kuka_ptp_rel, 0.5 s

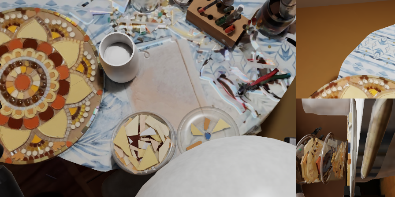R joints -50 25 -32 -67 100 -13 80, 38 -157 5, 88 47 1, 1 0 -100, 5. L joints -16 19 8 -103 -28 60 8, 563 233 178, 79 -12 -60, -14 -99 1, 69. Camera 165 15 1019, 13 -9 -99, -56 -83 0

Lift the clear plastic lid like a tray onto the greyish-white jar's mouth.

R: PTP_REL {A1 -1.83, A2 1.42, A3 0.32, A4 -3.20, A5 0.30, A6 -0.43, A7 -1.03}
R: GRIP(0.0)
L: GRIP(69.4)
